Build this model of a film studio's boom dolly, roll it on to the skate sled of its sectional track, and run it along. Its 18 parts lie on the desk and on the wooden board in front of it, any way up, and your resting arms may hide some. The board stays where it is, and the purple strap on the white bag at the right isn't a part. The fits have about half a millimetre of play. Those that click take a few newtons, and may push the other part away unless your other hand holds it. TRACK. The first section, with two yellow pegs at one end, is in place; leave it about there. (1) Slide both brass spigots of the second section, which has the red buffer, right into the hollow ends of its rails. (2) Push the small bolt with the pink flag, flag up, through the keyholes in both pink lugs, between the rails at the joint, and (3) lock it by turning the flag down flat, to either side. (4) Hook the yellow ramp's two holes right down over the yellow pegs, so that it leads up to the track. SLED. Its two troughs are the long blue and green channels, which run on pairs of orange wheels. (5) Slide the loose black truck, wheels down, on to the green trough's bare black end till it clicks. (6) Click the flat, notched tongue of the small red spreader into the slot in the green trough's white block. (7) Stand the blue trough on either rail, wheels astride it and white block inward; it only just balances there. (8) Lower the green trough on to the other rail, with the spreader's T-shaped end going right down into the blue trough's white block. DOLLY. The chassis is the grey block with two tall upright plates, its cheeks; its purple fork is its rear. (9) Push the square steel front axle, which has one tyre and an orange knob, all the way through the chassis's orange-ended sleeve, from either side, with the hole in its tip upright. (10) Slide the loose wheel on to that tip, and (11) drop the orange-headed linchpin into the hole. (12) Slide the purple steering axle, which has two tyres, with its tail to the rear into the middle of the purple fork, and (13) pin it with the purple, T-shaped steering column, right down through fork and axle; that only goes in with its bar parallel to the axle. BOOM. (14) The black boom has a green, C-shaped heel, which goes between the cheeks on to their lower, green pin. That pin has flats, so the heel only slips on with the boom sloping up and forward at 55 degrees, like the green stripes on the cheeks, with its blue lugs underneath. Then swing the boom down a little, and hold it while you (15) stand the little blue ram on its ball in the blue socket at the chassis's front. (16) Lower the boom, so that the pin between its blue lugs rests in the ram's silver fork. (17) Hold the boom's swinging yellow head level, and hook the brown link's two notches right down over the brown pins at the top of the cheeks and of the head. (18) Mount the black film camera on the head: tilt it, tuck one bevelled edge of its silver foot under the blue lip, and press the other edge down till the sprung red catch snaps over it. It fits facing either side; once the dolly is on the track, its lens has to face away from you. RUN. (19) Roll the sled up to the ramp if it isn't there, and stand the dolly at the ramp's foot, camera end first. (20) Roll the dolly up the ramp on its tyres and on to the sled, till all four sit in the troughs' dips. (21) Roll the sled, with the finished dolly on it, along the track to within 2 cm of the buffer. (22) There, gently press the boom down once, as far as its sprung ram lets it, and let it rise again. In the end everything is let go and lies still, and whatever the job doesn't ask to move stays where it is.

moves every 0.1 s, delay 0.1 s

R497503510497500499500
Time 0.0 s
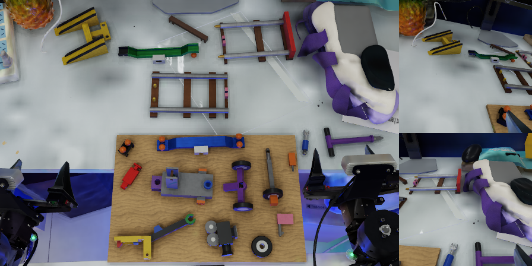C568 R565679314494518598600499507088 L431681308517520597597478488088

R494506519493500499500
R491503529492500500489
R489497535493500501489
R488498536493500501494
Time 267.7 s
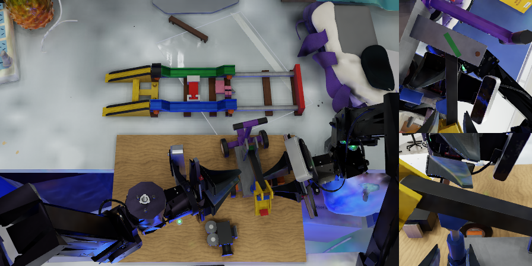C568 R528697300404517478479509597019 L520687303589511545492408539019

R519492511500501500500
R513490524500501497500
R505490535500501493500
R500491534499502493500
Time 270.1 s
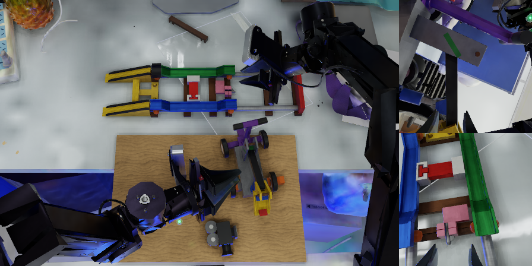C568 R522698362423563510515502599022 L520687303589511545492408539019

R486493525503507503500
R484494531503509503500
R479495538504510502500
R485492524503506503500
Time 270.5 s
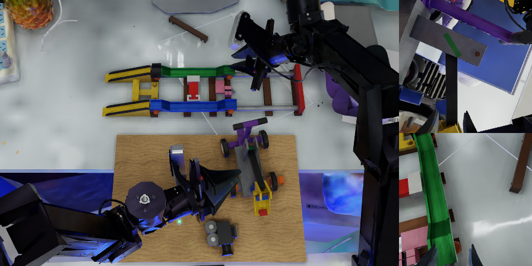C568 R517700372426564521527500596022 L520687303589511545492408539019

R484493523502506503500
R481495529502509503500
R475497535502510503500
R481494522502506504500
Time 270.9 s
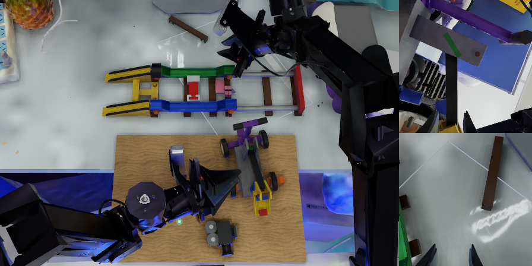C568 R511702382430565530538499592022 L520687303589511545492408539019

R484493520502506503500
R483494523502506503500
R480496523502506503500
R480495517501504503500
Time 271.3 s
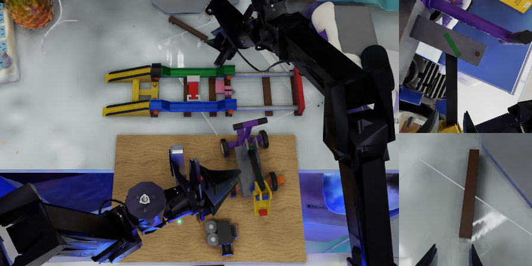C568 R505705389434566537548499588022 L520687303589511545492408539019

R485492515501503503500
R488491513501503503500
R489493510501502503500
R489493507501500503500
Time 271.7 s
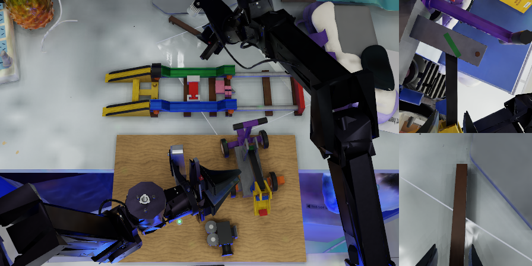C568 R501706394437566541554499584022 L520687303589511545492408539019

R490492506501500503500
R491491507502500503500
R490491507502500503500
R490491506502499503500
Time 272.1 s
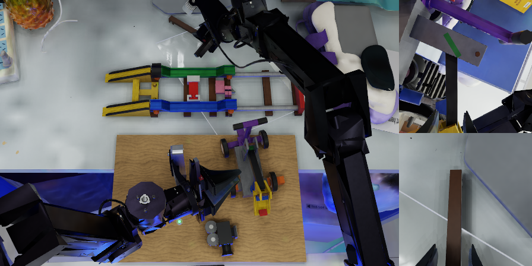C568 R499707397439566543557499582022 L520687303589511545492408539019

R492490504501498503500
R494489502501498503500
R495489501502498503500
R495489501502498503500
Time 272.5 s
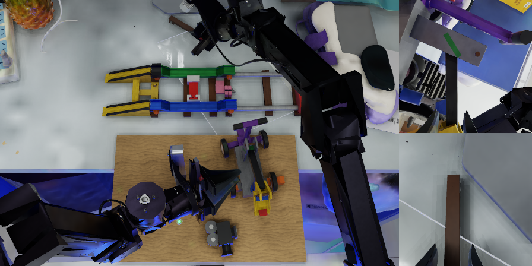C568 R498708398440567543558500581022 L520687303589511545492408539019

R495489501502497503500
R494488501503497503500
R495490500502497503500
R497493500502498502500
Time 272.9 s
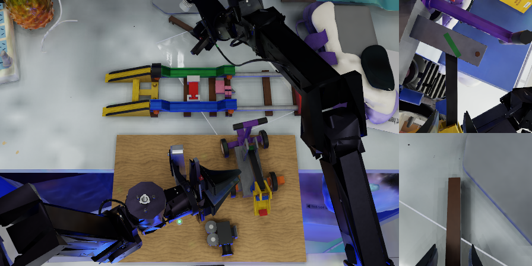C568 R497707398438566543558501581022 L520687303589511545492408539019

R498494500
R499495501
R499497501
hold
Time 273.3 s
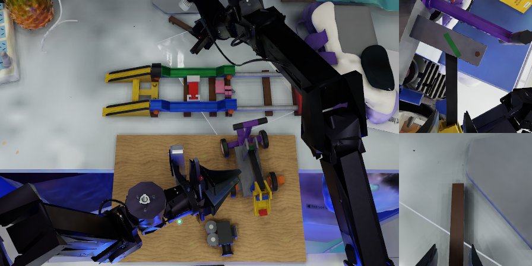C568 R497706398437564543557501582022 L520687303589511545492408539019

hold
R497502503
R493506505
R494509503
R496516501
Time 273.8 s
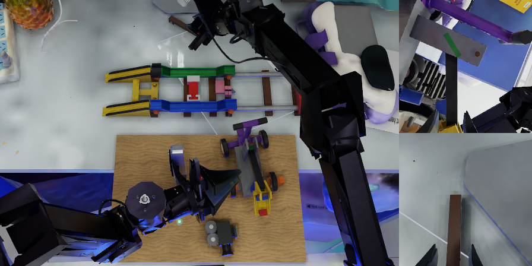C568 R495704399436563545557499582022 L520687303589511545492408539019

R495514502
R496513503
R496513502
R497513502498500498500
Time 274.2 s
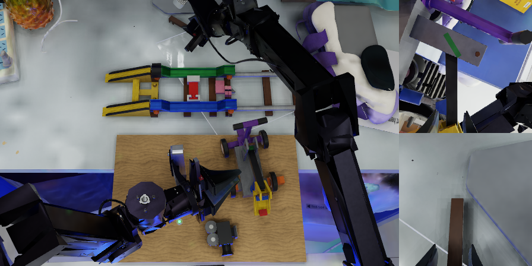C568 R493706400436563544556499583022 L520687303589511545492408539019

R498512502
R498513502
R498512501498501499477
R500511499498501499477
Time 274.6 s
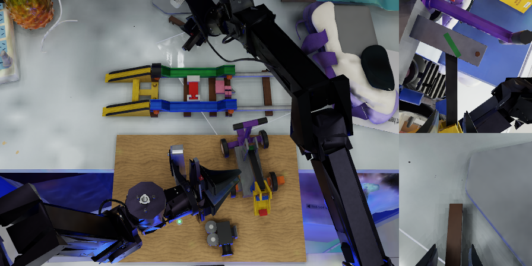C568 R492708401435563543555499583017 L520687303589511545492408539019

R501509499499501499490
R501509499499501498490
R502509499498501498490
R502509498498501498490
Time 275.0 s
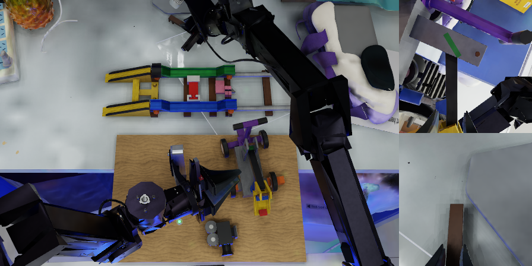C568 R491708402435563544555499583011 L520687303589511545492408539019

R501508498
R502508499
R501507498
R501507498
R502507499
R502506499
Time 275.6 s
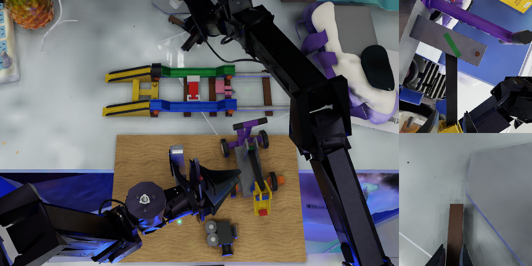C568 R491708402436563544555499583011 L520687303589511545492408539019

R501506498
R501506498
R502505499
R502505499
R502505499
R502505499
R502505499
R502504499
R502504499
R501504499
R501504499
R502504499
R502501499 L500500500504501502500
R501499499 L501499500507502504500
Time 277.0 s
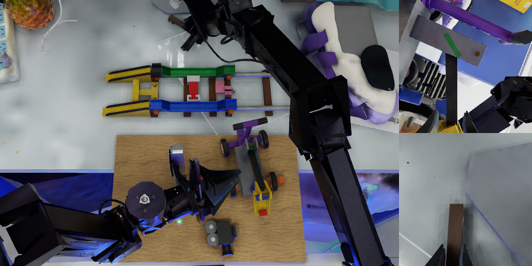C568 R491708402436563544556499583011 L520687303589511545493408538019

R501490498 L501498500512502508500
R501480499 L502498499515503510500
R501476499 L502501498518503511500
R500472500 L501502497518503512500
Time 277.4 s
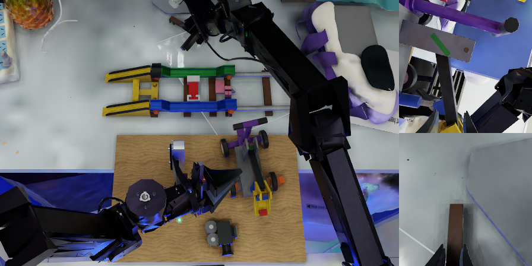C568 R492708401438566543557500582011 L520686303589513544502403524019

R498474502503499503490 L501503497519503512495
R497474504504499504490 L500502499519502511495
R496475505505499504490 L500504498519502511500
R496475505505498504490 L500503498519502511500
